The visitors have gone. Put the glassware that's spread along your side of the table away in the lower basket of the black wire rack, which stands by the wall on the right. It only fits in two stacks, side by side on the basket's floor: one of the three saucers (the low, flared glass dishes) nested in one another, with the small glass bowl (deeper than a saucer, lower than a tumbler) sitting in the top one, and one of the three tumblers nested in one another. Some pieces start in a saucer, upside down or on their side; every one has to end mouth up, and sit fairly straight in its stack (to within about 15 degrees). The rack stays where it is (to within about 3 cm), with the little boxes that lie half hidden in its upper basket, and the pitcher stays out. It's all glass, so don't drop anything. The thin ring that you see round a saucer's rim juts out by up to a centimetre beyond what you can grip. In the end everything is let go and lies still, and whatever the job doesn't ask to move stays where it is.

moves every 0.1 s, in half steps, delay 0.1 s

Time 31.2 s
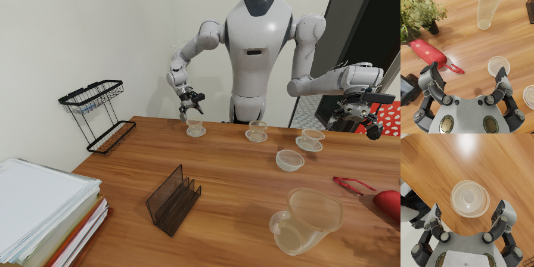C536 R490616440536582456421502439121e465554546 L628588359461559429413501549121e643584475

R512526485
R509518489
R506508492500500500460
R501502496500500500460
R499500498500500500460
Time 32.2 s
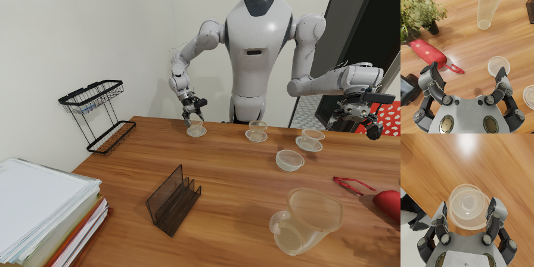C536 R492621437536582456421502438093e464557543 L628588359461559429413501549121e643584475

R501460497
R501452497
R499450498
R499450498
R499470498
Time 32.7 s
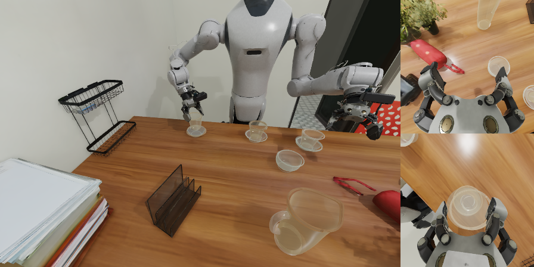C536 R492612438537583457421503438093e462554543 L628588359461559429413501549121e643584475

R499488498
hold
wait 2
R511498488 L502504512502502499500
R517500477 L505508526503502497500
R526500464 L512514540507504495500
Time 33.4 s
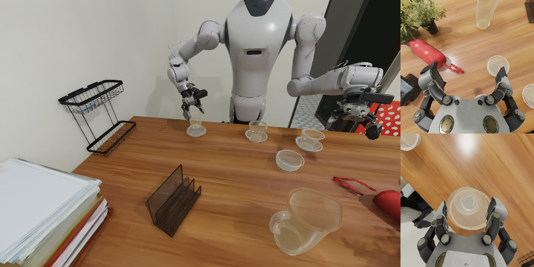C536 R493609436536582457421502438093e461554541 L628589360460559430413501550121e643584476

R529500454498502501490 L511518549509506495500e537492540
R536498445 L516520558508506493500e549488551
R540498439 L514524565510508492500
R542496437498502501490 L517524566510506492500
R543496434 L518522566510506492500
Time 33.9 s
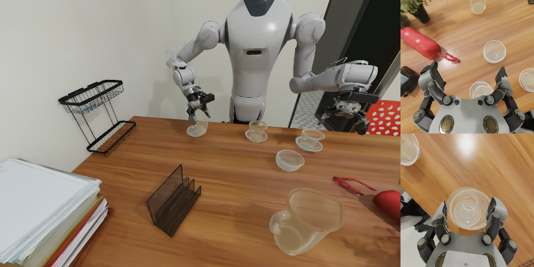C536 R501610425535583457420502440093e459560528 L631593374459566437416501555121e651581486

R547496435496502499490 L517524566511506494500e552472558
R547496433 L517524566511506494500e561464561
R548496437 L518528570512508492500
R547496435497502499490 L517524568510508492500
R547496435 L517522566510508492500
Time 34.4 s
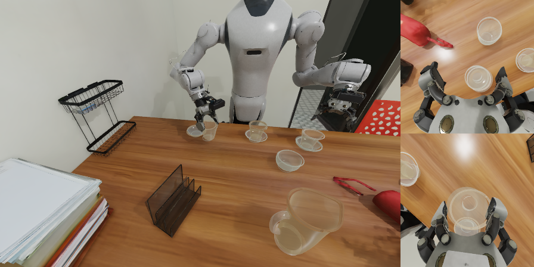C536 R511611410533583455419501442093e466571512 L634599391459573445420500560121e660575500

R548496437499502498490e524514428 L515524567512506492500e538456555
R546496438e519508428 L515522567511506494500e542450555
R544496436498502501490 L515524569510508492500
R546498438 L516522560510506492500
R547498441498502501490 L511516549509504495500e521462535
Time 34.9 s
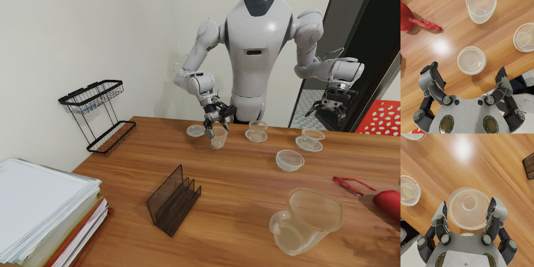C536 R522612395532583454417501444093e473575496 L638604407461580455424500565121e666566512

R531496462 L506510530506502498500e524466521
R526504470e504492469 L505506513
R518516473e502492474 L501500504
R517518475
R514512480
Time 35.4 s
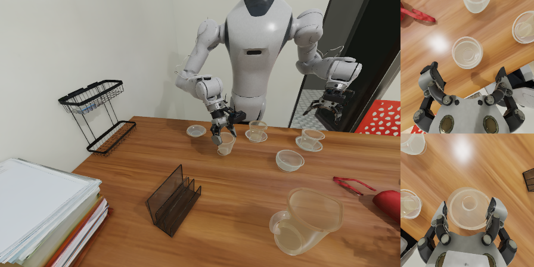C536 R528614386531583454417500445093e477575487 L639606412461582458425499566121e669561517

R511512488 Le513490500
R506514492 Le513488502
R503514497
R504514499
R504514499
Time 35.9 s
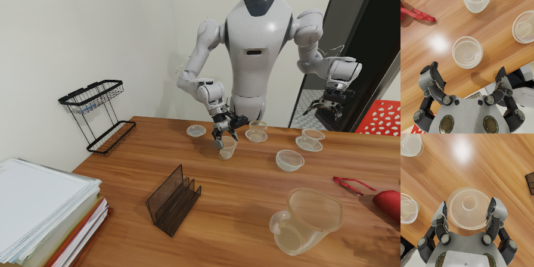C536 R530617384531583453417500445093e479576485 L639606412461582458425499566121e670560517

R506516498
R506514498
R504508501e494496500
Re493496498
hold
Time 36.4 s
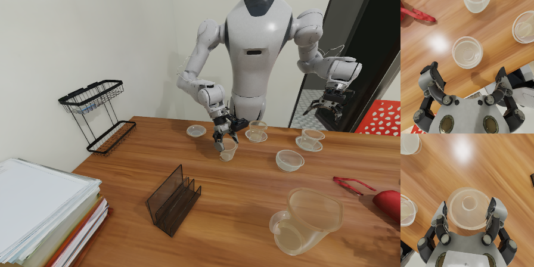C536 R530621384531583454417500444093e479576485 L639606412461582458425499566121e670560517

R499496496
R499496498
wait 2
R501504497
R502508499
R500514500
R501516502
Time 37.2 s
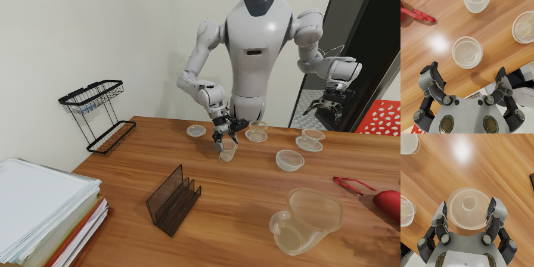C536 R530621383531583453417500445093e479576485 L639606412461582458425499566121e670560517

R501516504
R503514503
R503512501
R501512504
R499516504
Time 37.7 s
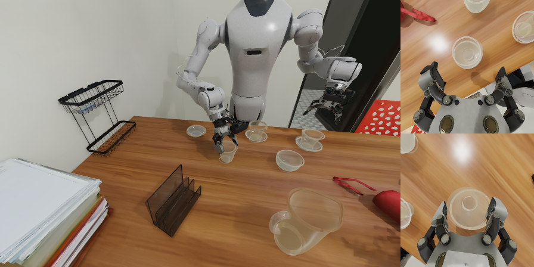C536 R530623383531582453417500444093e479576485 L639606412461582458425499566121e670560517

R500500500500500500490
R500500500
hold
hold
hold
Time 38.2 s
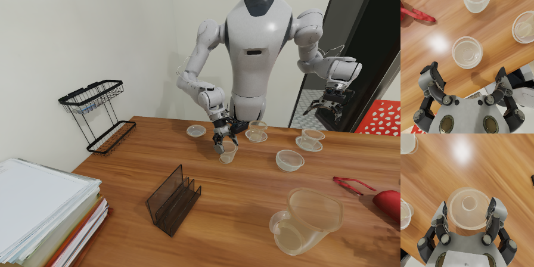C536 R530623383531582452417499444093e479576485 L639606412461582458425499566121e670560516

hold
R500502500500500500522 L494510494
R500502500500500500522 L487520487
R500502500500500500519 L482530479
L479536476
L479538476
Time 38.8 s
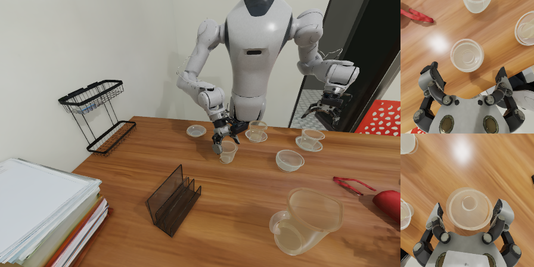C536 R530623383531582452417500444114e479576485 L636611409462582458425499566121e669563514

L480538477
R496490508 L481536481
R492480513 L481534481
R487470517 L486526484
R484466520 L490520489
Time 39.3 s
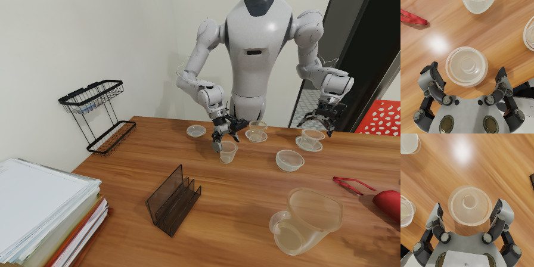C536 R530620384532582452417500444114e478576486 L632620405461582458425499566121e667567509

R483460523 L495510493499500498460
R481460524 L499504496500500500460
R473458526 L499500498500500500460
R467458528 L501500497500500500460
R451472523 L501500497500500500460
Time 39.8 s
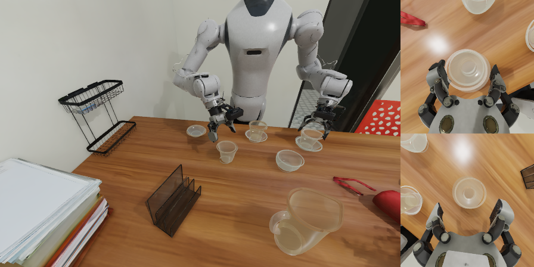C536 R525610390532582453417500444114e472573490 L631621404461582458425499566096e666568508

R436488518 L501500497500500500460
R427500517e454470533 L502488499
R429502516e456468532 L502476499
R427502515 L501460497
R429502514 L501454497
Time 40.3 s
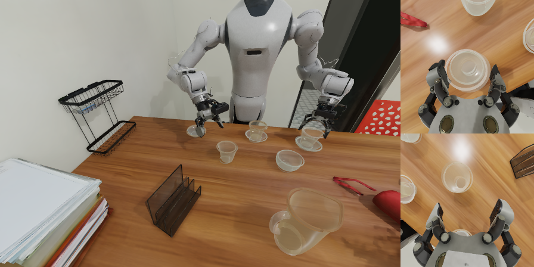C536 R510607394532582452417500444114e463568498 L631618404461582459425498566096e667568508

R427502515 L501452497
R431504515 L501454497
R455504511 L501470497
R463502511 L501488497
R465500510 L502496499
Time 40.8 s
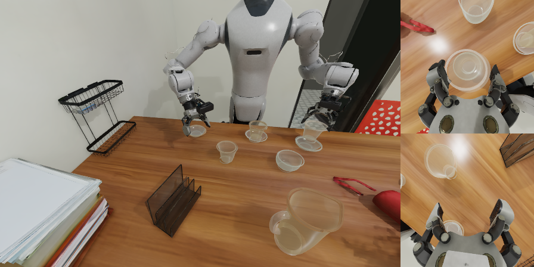C536 R496608397532582452417500444114e458562504 L631609404461582458425499567096e669567506

R460502507 Le516490499
R470502506 Le518488498
R477502506
R479500505
R480500505
